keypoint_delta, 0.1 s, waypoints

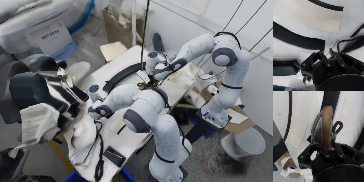R 109 1040 783, -1 100 0, -61 -1 79, 50. L -264 1068 506, 1 100 0, -48 0 -88, 35. Camera 1139, 0 83 56, 100 0 0

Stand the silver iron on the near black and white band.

R502500501498500501504501495 L500500500502500504498500496
